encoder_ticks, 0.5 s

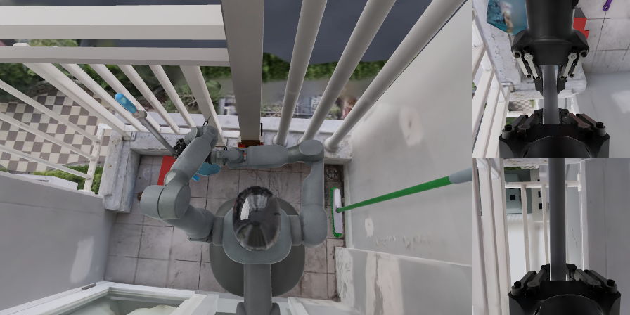R joints 18 84 -67 96 -103 -6 -4, 334 404 591, 4 100 -5, -100 4 3, 23. L joints 69 81 -35 -120 -45 31 67, 335 400 632, 1 67 -74, -100 4 3, 23. Camera -11 6 1834, 26 7 -96, 4 -100 -7
2251,3007,1281,3139,876,1982,1998,23,2838,2973,1646,680,1533,2403,2811,23

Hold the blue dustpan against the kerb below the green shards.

2251,3006,1280,3138,875,1981,1999,0,2838,2973,1645,678,1536,2404,2814,52
